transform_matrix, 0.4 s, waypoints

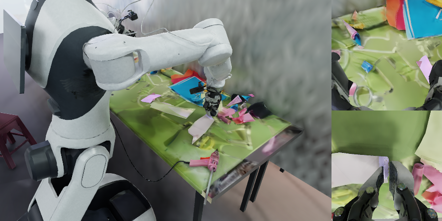R 496 -197 35, 0 8 -100, 99 -11 -1, 8. L 457 351 294, 79 -20 -58, -26 -97 -2, 120. Camera -239 -754 636, 53 65 -54, 77 -63 -1
right matrix: 0.114 0.993 0.001 0.496 0.991 -0.114 0.075 -0.197 0.075 -0.007 -0.997 0.035; gripper: 0.008
left matrix: 0.557 -0.258 0.789 0.457 -0.163 -0.966 -0.200 0.351 0.814 -0.018 -0.580 0.294; gripper: 0.120

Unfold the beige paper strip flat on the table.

right matrix: 0.124 0.992 -0.007 0.497 0.991 -0.123 0.049 -0.197 0.048 -0.013 -0.999 0.027; gripper: 0.000
